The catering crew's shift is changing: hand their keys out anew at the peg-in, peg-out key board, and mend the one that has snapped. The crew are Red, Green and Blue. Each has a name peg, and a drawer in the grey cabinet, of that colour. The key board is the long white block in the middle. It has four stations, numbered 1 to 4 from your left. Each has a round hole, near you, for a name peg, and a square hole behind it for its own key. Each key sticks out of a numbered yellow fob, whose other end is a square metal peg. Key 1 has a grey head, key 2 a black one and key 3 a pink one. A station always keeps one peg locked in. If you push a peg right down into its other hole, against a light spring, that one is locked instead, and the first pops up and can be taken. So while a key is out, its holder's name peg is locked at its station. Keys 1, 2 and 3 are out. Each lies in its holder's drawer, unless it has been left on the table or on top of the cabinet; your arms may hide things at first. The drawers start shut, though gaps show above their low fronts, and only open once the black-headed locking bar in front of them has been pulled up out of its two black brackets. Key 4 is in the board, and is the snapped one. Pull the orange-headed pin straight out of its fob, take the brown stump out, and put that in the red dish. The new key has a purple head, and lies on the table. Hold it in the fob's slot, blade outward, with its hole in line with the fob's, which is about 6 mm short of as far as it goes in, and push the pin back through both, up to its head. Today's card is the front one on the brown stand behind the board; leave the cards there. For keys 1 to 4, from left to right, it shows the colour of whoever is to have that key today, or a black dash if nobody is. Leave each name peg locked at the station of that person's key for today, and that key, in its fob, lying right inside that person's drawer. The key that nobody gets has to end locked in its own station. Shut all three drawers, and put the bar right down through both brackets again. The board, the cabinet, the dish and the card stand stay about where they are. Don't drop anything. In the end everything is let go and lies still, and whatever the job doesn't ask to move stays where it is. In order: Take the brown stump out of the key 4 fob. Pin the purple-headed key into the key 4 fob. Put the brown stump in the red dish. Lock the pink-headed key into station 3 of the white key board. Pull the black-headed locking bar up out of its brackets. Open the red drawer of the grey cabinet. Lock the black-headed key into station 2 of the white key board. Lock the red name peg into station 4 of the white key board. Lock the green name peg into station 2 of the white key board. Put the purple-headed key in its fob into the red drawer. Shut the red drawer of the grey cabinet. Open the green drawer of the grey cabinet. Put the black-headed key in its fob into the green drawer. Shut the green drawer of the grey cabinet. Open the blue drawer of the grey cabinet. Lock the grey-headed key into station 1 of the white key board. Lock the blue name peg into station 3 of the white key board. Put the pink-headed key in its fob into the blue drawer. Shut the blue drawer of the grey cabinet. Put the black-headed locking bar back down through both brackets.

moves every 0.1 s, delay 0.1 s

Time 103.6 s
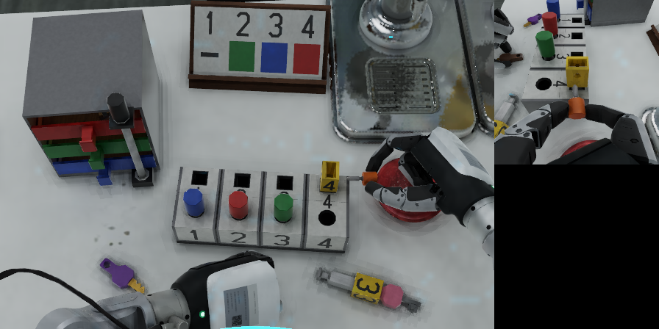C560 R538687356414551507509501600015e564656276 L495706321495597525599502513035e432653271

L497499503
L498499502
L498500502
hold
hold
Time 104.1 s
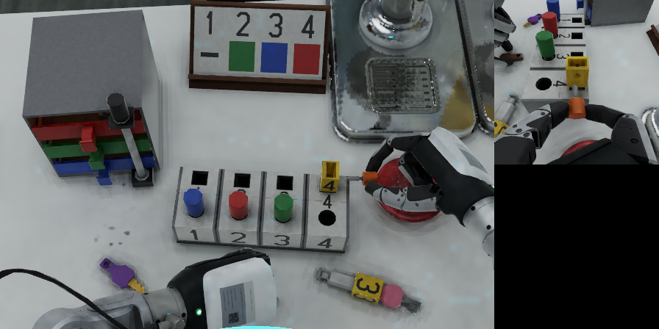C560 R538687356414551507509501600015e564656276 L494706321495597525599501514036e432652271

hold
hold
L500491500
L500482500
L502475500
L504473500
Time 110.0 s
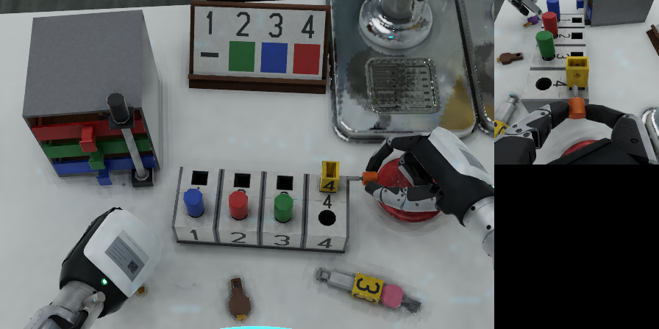C560 R538687356414551507509501600015e564656276 L454704332476596513558504581040e430649255

L503508495499500500486
L504506496499501499486
L504505496499501499469
L504506495498501499474
L504505495498501499480
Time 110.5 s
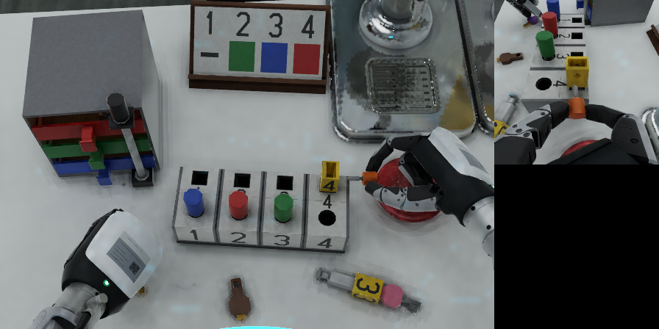C560 R538687356414551507509501600015e564656276 L454706332475596513558504581025e430650256

L504505495498501499480
L504505495498500499480
L504505495
L504505495
L503505495
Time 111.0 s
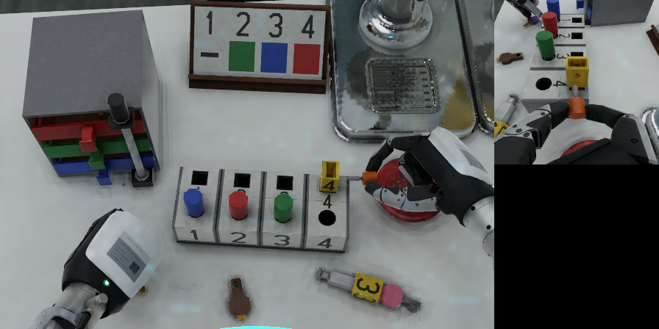C560 R538687356414551507509501600015e564656276 L454706332476596513558503582025e430650256

L503504495
L503504496
L502504496
L502504496
L501503496
L501503497
L501503496
L501503496
L501503496
L501503497
L501503497
L501503497
L501503498
L500503498
L500502498
L500502498
L501503497
L501502498
L500502498
L500503497
L500495497
L500487498
L501480498
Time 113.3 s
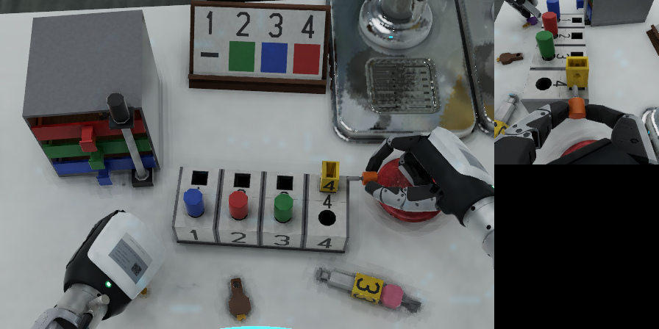C560 R538687356414551507509501600015e564656276 L455706331476596512559505581025e430650256

L498473504
L504454513502496492490
L512438519501494484490
L519438520499493479490
L522445519498492477490
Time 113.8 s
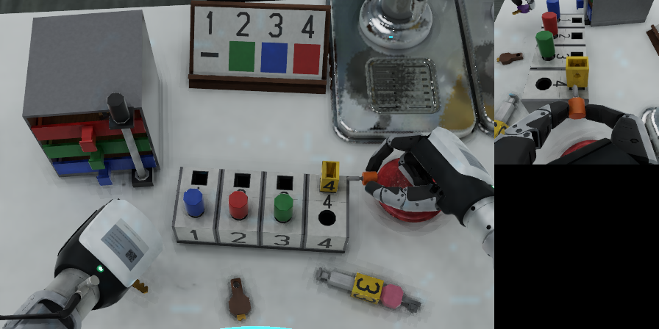C560 R538687356414551507509501600015e564656276 L458694330484599503557507582025e426645257

L520455519498492477490
L518461517497491478490
L517466518497490478490
L517469519497489478490
L511475518498490482490
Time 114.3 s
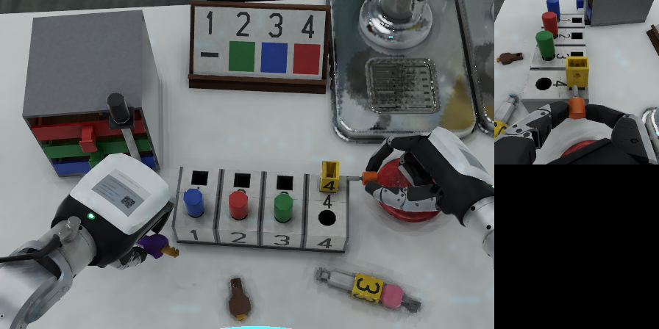C560 R538687356414551507509501600015e564656276 L470679333516598492551499586025e426645264

L505481516499492487490
L502485513500494491490
L501486513501494492490
L502486513502494493490
L501486513502494493490
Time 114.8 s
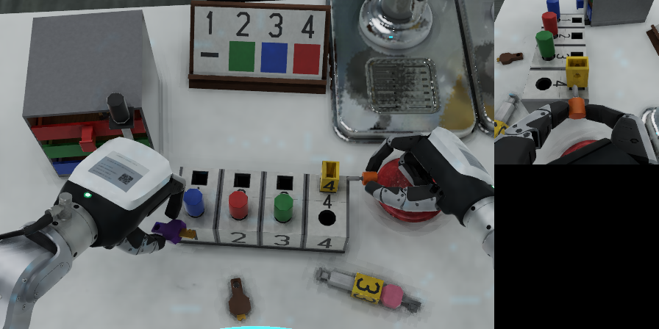C560 R538687356414551507509501600015e564656276 L474675335532594487545497589025e427647268

L500487513502495494490
L498488512502496496490
L496489511503496498490
L495490510503496499490
L495489510504496499490
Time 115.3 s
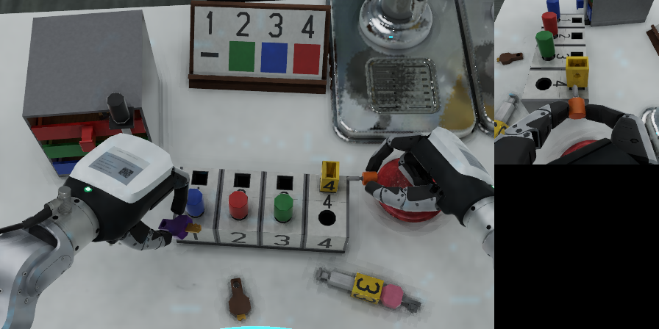C560 R538687356414551507509501600015e564656276 L476674336537592485543497590025e428648269

L495489510504496499490
L496489510504496499490
L496490509504497499490
L497493507503498500490
L498496504
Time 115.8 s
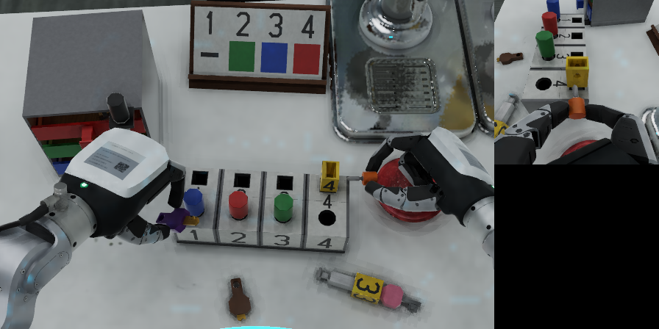C560 R538687356414551507509501600015e564656276 L475673338538592488541495591025e428648269

L499498502
hold
hold
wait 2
R499500500500501501490 L510497506498498493490
R498500501500502501490 L521493512496497486490
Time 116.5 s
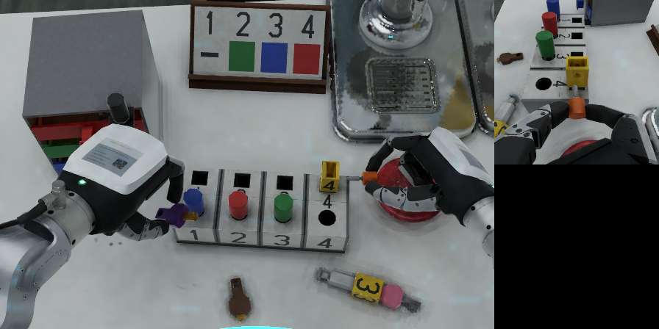C560 R538687355414551507509501600015e564656276 L475671339540591490540493591025e429648270

R498499501500503502490 L529494515493496481490
R497498501500503502490 L531498513490496480490
R497498501500504502490 L533500512490495480490
R497497501500504502490 L534500512491495481490
R497497501501504502490 L536502513491496481490
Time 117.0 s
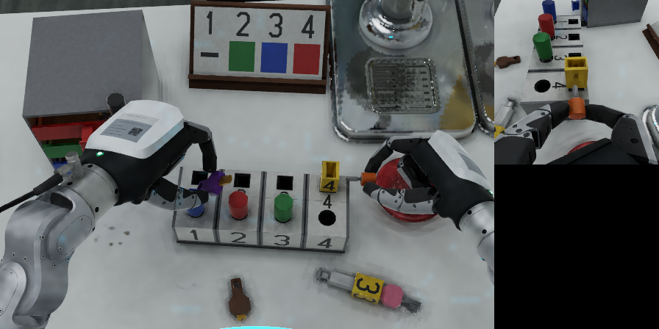C560 R538688355414550511513502599015e563657274 L488667346564576487530491595025e436654278

R497497502501504502490 L538502514492496481490
R498498502 L540504514493496481490
R499498501 L541506513493497482490
L530506508495499488490
L531506507495499489490
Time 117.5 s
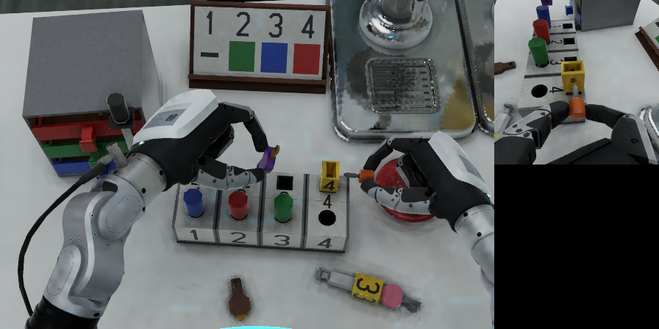C560 R537687356414548515517501598015e562659272 L503667353584553487519494598025e447660283

L537505507495499487490
L536504506496500488490
L532505505497500490490
L530504503497501492490
L531502501498502492490
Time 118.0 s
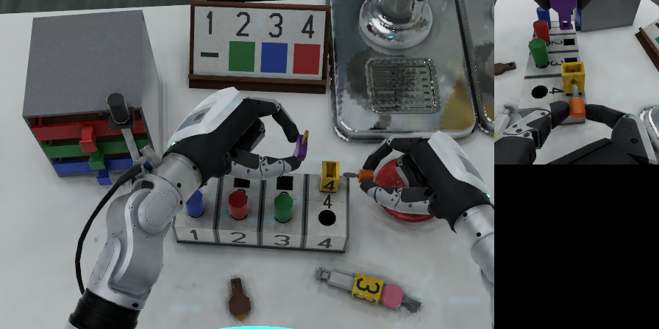C560 R537687356413548515517501598015e562659272 L513670358592538490512498599025e456662285

L528501499499502493490
L525500498499503494490
L523498497500504495490
L518500495501504497490
L515502494501504498490
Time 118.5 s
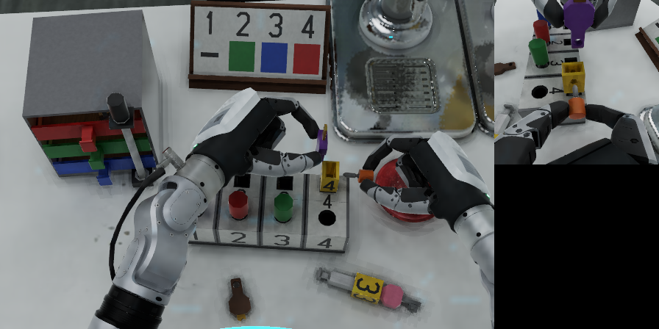C560 R537687356413548515517501598015e562659272 L519672360595530491509501600025e461662286

L514503493501505499490
L514505492501505499490
L514504492501505499490
L514500492501505499490
L515498491501505499490
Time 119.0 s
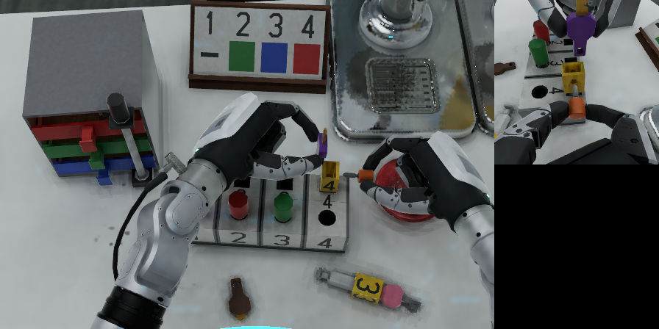C560 R537687356413548515517501598015e562659272 L519675360595529492509501600025e461663286

L514497491501505499490
L514496492501504499490
L515496492501505499490
L514496492501505499490
L511496493501504499490
L507497496
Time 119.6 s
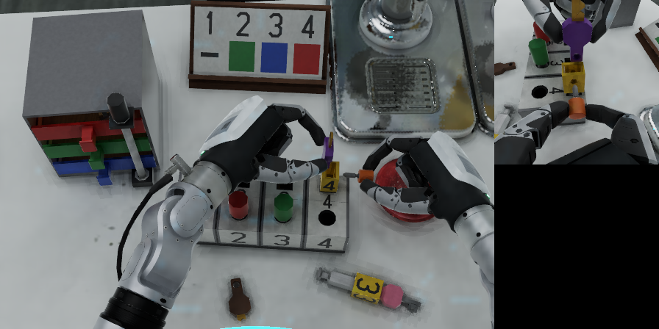C560 R537687356413548515517501598015e562659272 L521675359595529489511501599025e462663286

L504497498
L502499499
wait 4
L500501499500500499490
L500503499500501497490
L500505499
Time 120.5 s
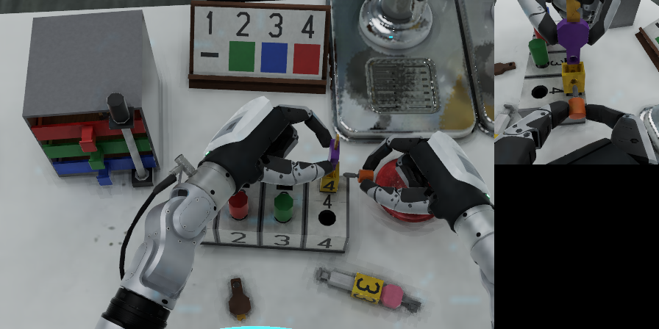C560 R537687356413548515517501598015e562659272 L523674358595528487513499599025e462663286

L498508500
L496507501
L497507501
L497507501
L496508501
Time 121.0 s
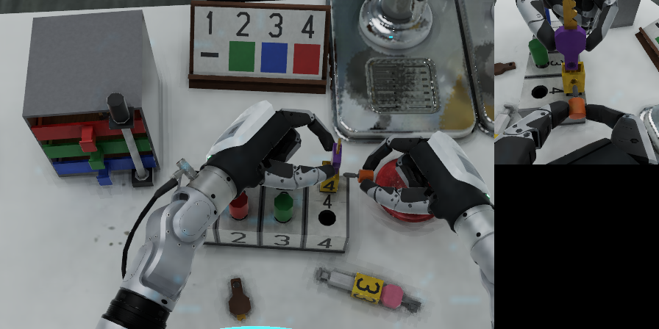C560 R537687356413548515517501598015e562659272 L524676357595526486515499599025e462663285

L497510500
L497511500
L497510501
L498511500
L498511500
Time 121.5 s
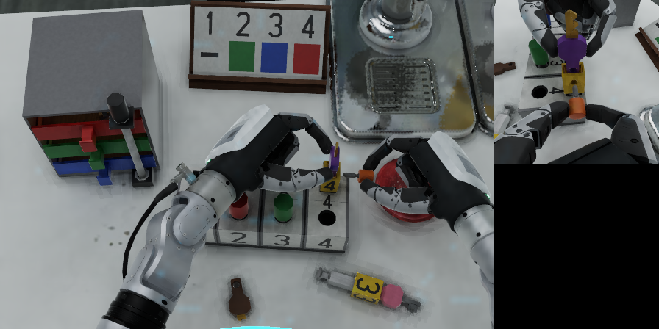C560 R537687356413548515517501598015e562659272 L523679358596526487514499599025e462663285

L499511500
L499509500
L499506500
L499503500
hold
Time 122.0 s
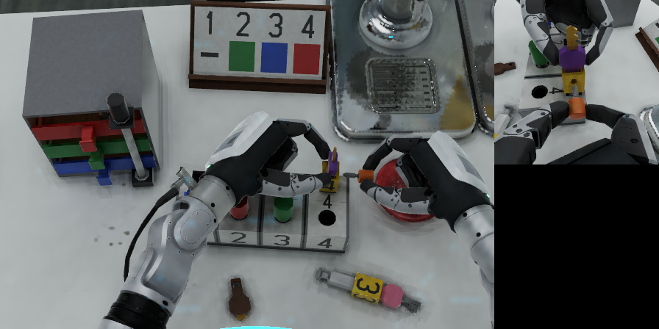C560 R537687356413548515517501598015e562659272 L523682358596526487514499599025e462663285

hold
R498500499
R497499498 L499502500
R496499499 L500502500
R495499500
R495500501
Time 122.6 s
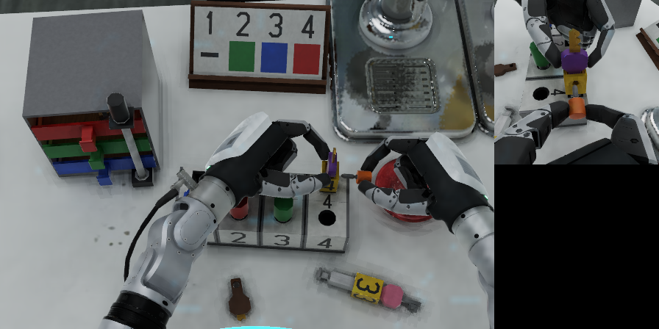C560 R536687356413548515518501598015e562659271 L523682358596526487514499599025e462663285

R494500500 L501501499
R493501500
R491501500
R490501500
R491499499
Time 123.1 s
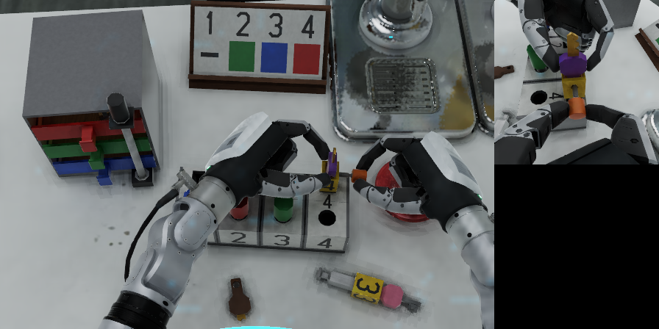C560 R534687356414548516519501598015e561660271 L523682358596526487513499599025e462663285

R491499500
R489499500
R490499500
R494499500
R496499500
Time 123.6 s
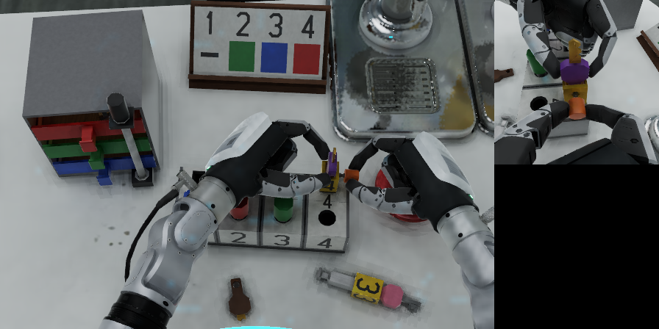C560 R532687356414548516519501598015e560660271 L523682358596526487513499599025e462663285

R496499500
R496499500
R496499500
R497500500
R498500500
hold
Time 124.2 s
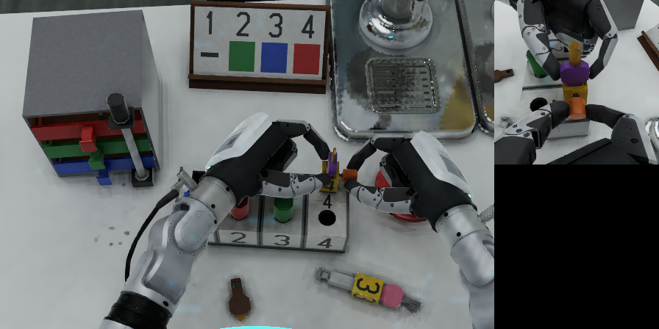C560 R532687356414548515518501598015e560660271 L523682358596526487513499599025e462663285

hold
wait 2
R498500500
R496499500
R494499499 L501500500
R494499499 L502500500
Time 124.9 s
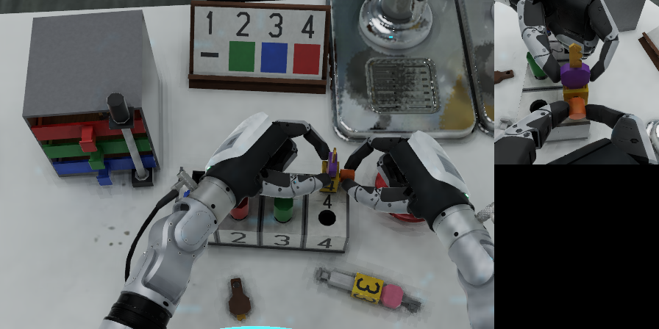C560 R531687356413548515518501598015e560660271 L523682358596526487513499599025e462663285

R496499500
R496499499
R496499499
R496499499
R496499499
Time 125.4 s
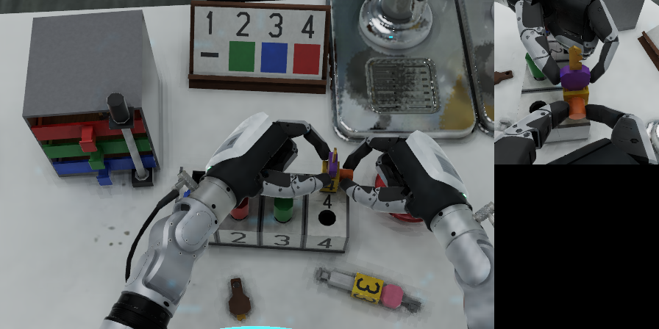C560 R530687356414549516518501598015e560661271 L523682358596526488513499599025e462663285

R496499499
R496499499
R496499499
R497499499
R497499499
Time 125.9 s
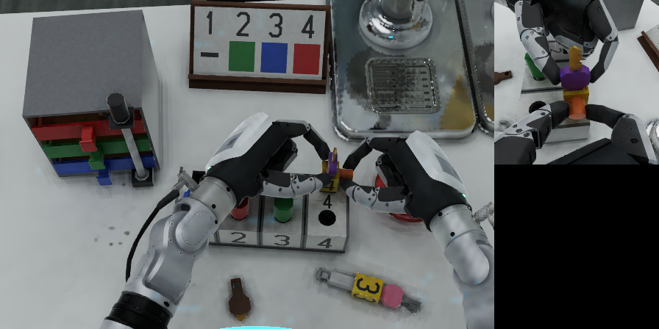C560 R530687357414549516519501598015e560661270 L523682358596526488513499599025e462663285

R497499499
R497499499
R498499499
R498499499
R498499499
R498499499
R498499499
R498499499
R498499499
hold
R498499500
R499499500500499500522 L500499500500500500521
R500500499500499500522 L499499500500500500521
R500500499500499500512 L499499500500500500516
R507501502500501500505 L498499501500499500505
R507501502 L498500501
R507501502 L497500501
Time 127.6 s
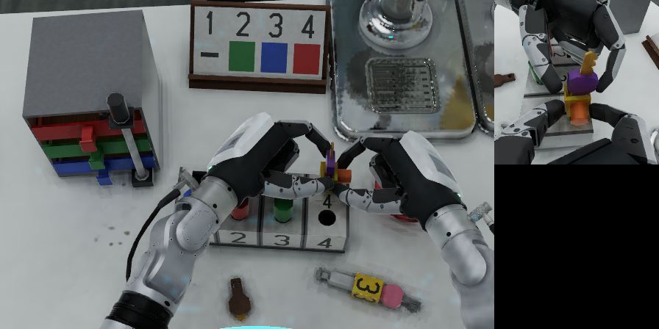C560 R528686356413547514516501599025e559661271 L523682358596526487514499599033e462663285

R507501502 L496501501
R507501502 L496502502
R507501502 L496502502
R506501502 L496502503
R506501502 L496502502
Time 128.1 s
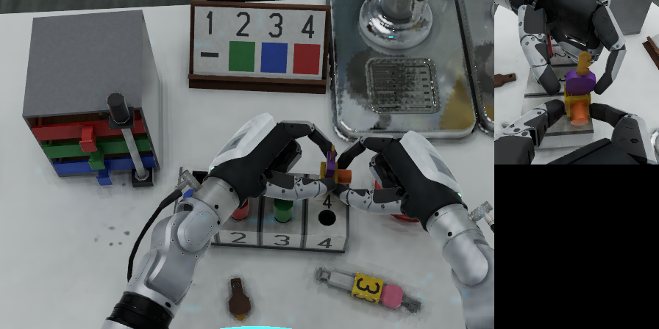C560 R528686356413547513515501599025e560661271 L524682357596526486514499599033e463663285

R505501502 L497501502
R505501501 L498501502
R504502501 L498501501
R503502501 L498500501
R502502500
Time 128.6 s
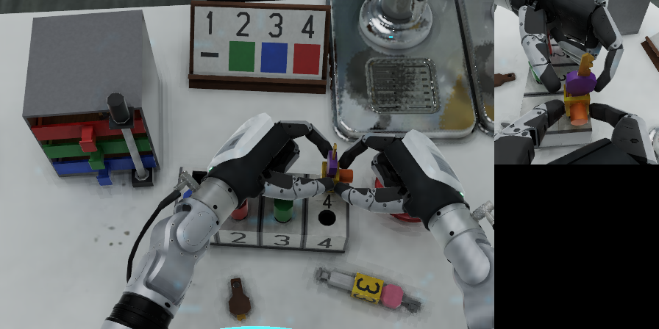C560 R529686356413547514516500599025e560661271 L523682357596526487513499599033e462663285

R501502500
hold
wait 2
R503491499 L491497501
R506482499 L482495502
R506474498 L478490502
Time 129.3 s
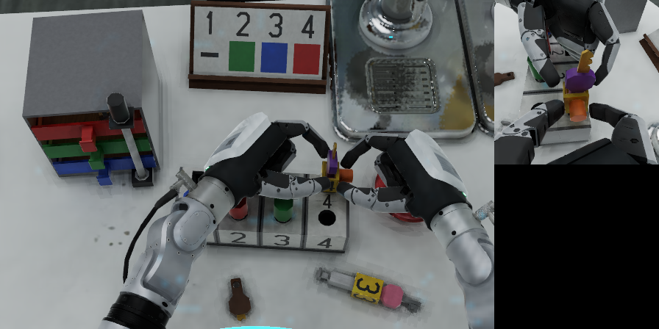C560 R530685356414548515517501598025e560660271 L521683358595527487513500599033e461663285

R505471499 L479484502
R505471499 L484477501501501498500
R506471499 L485475502
R501472487503498497508 L480476493502500501500
R496473475507496493508 L474479484502500504500
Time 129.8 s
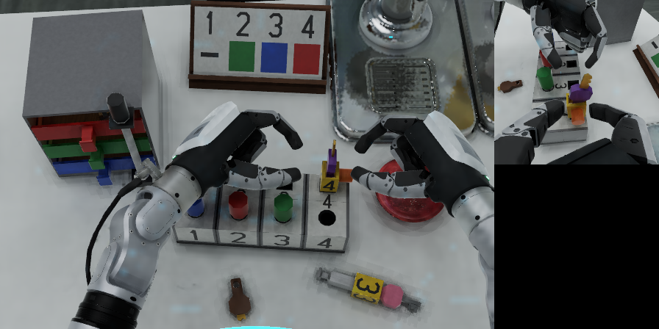C560 R533674355414548514517501599027e564658269 L512677358595528487513501599033e456662284

R492473468510494491506 L471478478503499506500
R493478479508495493500 L482481485503500504500
R494484486508495493507 L481486485503499505500
R495489487509495492507 L474492483503499506500
R494492484510494491506 L467494478504498508500
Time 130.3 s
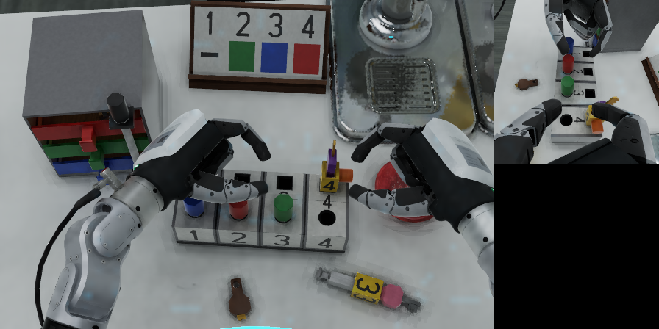C560 R531666346417554513510491599032e567656261 L502672351593535488513500599033e449663278

R495492489508495493500 L477492485504499506500
R495493491508494493508 L478492485504499506500
R495496490509494492507 L474495482504499507500
R494497488510493491505 L467499478504499508500
R495497491508495493500 L477495485504499505500
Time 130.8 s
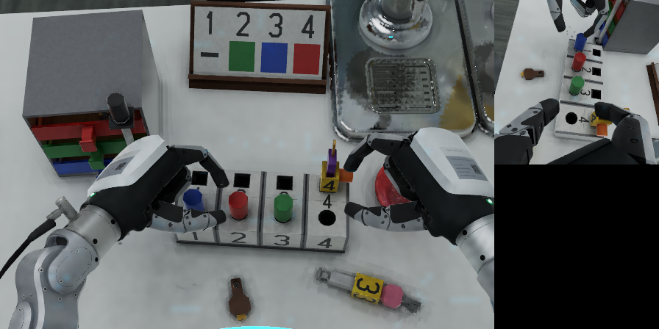C560 R528665340423563513499479598037e568655257 L488673341587548491511499599033e441660266

R495498492508495493508 L477495485504499505500
R495499492508494492508 L472497483504499507500
R494500490509493491506 L466501478504499509500
R495500493507494494500 L475498485504499506500
R495501493507494494500 L475497485504499506500
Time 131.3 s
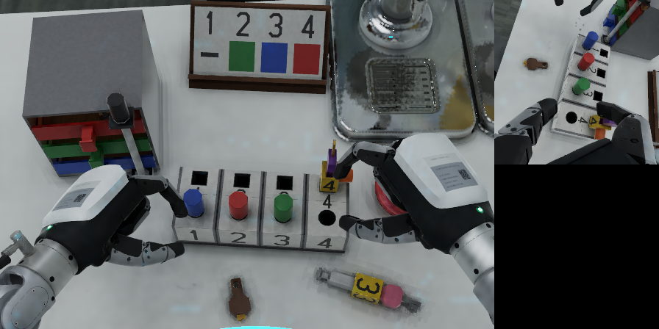C560 R525664337430570514487468594041e569654255 L477674333582557493511497599033e436656255

R494502493508493493500 L470498483504498507500
R494505493509493492500 L465501479504498509500
R497505494506495494500 L474499486504499506500
R497506494505494494500 L472500486504499507500
R496506494506493493500 L468502483504498508500
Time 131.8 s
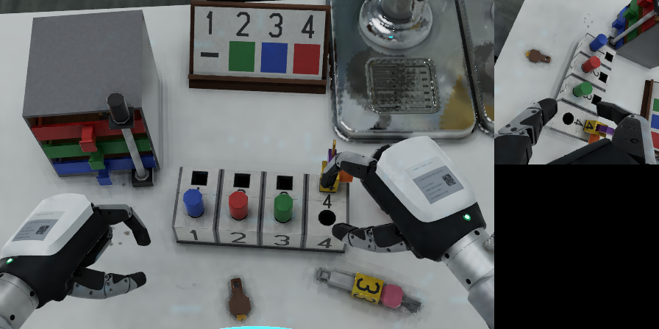C560 R522664334436575516475459588041e569653255 L466675325576565495511494599033e435651245

R494507494507492492500 L463503478503497509500
R495505496505494494500 L471500485503498506500
R494507496507492493500 L482498494503498503500
R492509494510490491500 L491496500
R491512493512487489500 L493497500
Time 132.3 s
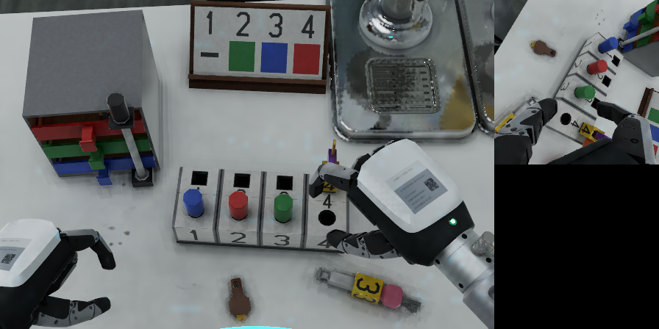C560 R520666333443580517460454579041e570652257 L457677319570572498511492599033e435647239

R490513493511486488500 L493498500
R490514494510485488500 L494498500
R490515495510485488500 L494498500
R490516495510484488500 L495499500
R490517495509485487500 L497499500
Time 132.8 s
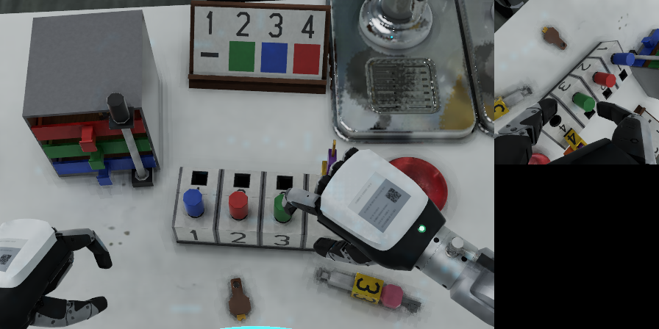C560 R514671330454587521434452558041e571652263 L456676319569572500510491599033e435647239

R490517495508485487500
R490518496507484488500
R490518497507484488500
R490519497506484487500
R489518496505485487500
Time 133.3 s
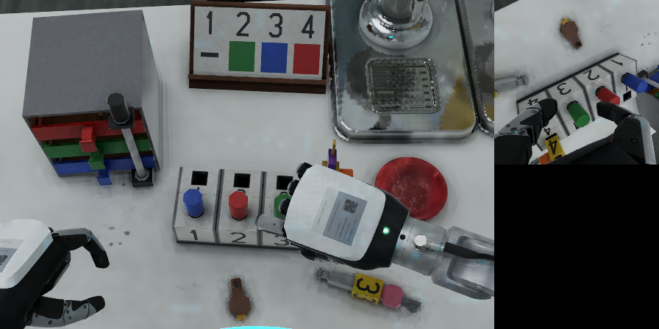C560 R509677329468592523413461531041e570651273 L455676319570572500509491599033e435647239

R489518496505484487500
R489518497504485487500
R489519498504485486500
R490518498502486486500
R492517497501488488500
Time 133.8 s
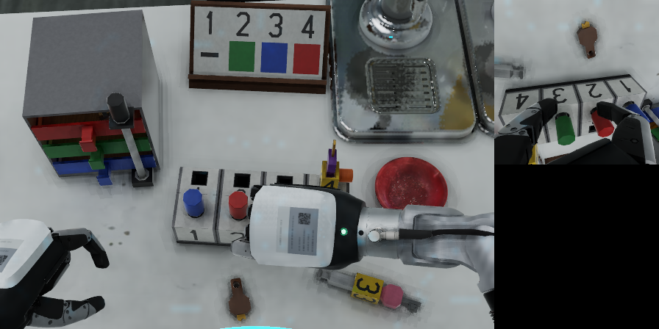C560 R505684329482595526402480505041e567649283 L455676319570572500509491599033e435647239

R493514497500491490500
R496509498500495494500
R496506499500496495500
R496506500500496495500
R495506501500495494500
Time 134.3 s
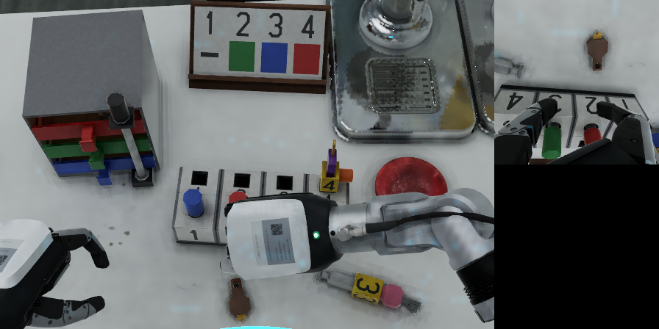C560 R502689328492596526401494492042e563647290 L455676319570572500509491599033e435647239

R495507500499495494500
R495507500499495494500
R497505500499497496500
R499502501
hold
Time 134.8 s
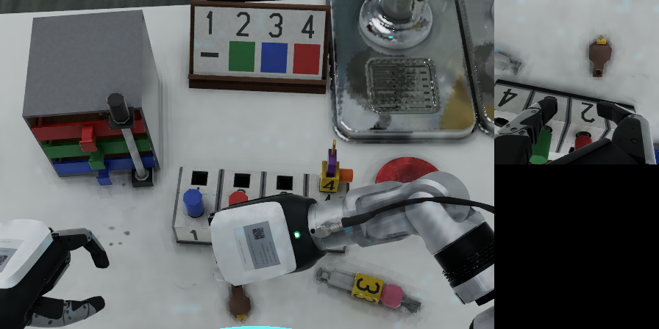C560 R501692327498597526401502484042e560646294 L455676319570572500509491599033e435647239

R498498501
R498498501
R498498501
R498497501
R498498501
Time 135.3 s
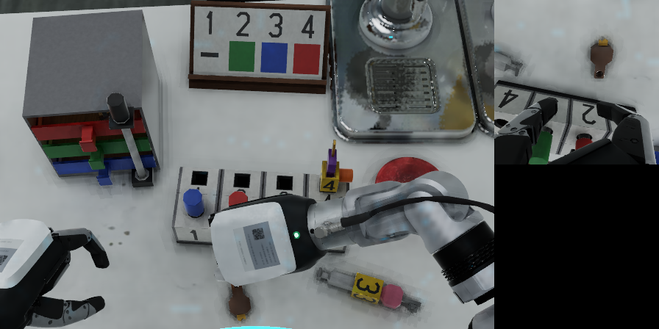C560 R501692327499597525401503484042e560646294 L455676319570572500509491599033e435647239

R499498501
hold
hold
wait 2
R494508490
R489517482
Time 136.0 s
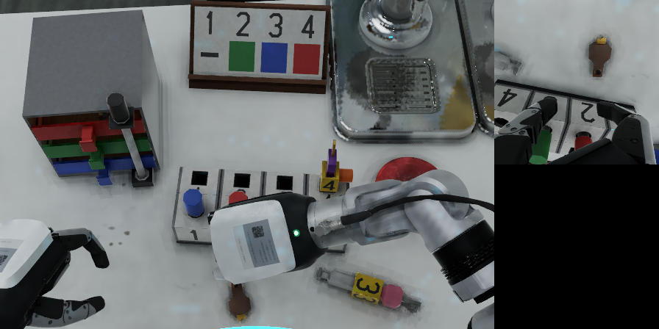C560 R501691328498597525401502485042e560646294 L455676319570572500509491599033e435647239

R486522477
R487519479
R490516485
R494509491
R497504496
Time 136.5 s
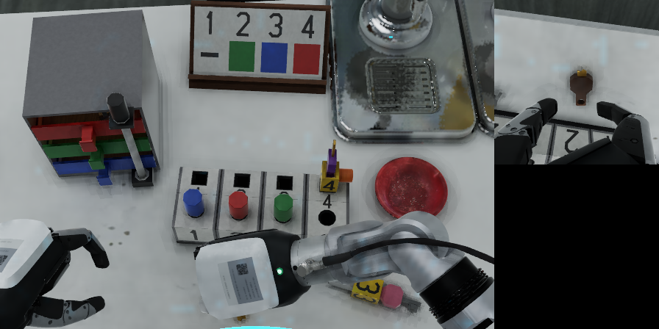C560 R496699320498597524401502485042e559652288 L455676319570572500509491599033e435647239

R498508497
R499514497
R499517498
R500516498
R500514497e504497500
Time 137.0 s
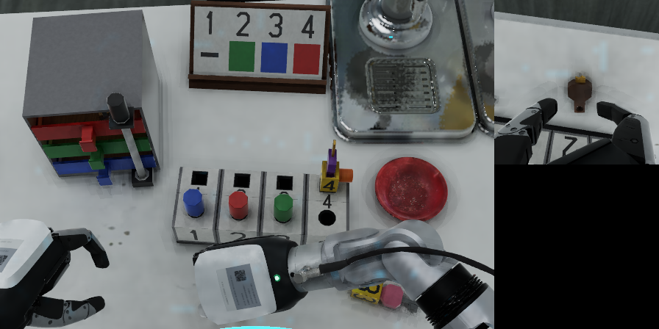C560 R495702320498597525401502485042e559653288 L455676319570572500509491599033e435647239

R500511497e505495501
R499510495500500500496
R499510496
R498507497
R500507498500499499486
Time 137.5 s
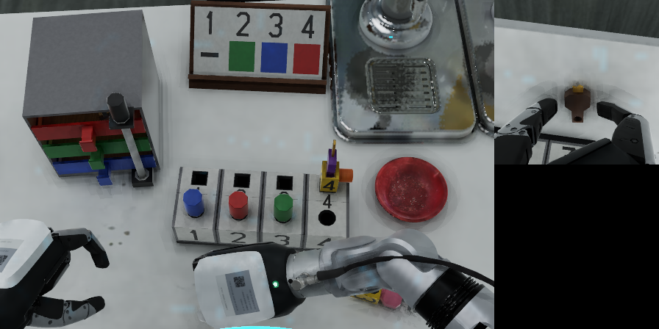C560 R495706319498597526401502486042e559653288 L455676319570572500509491599033e435647239

R501507497500499499486e503495504
R500505497500499500469e503495503
R498502496499499501475
R499503497499500500479
R498503496499499500479
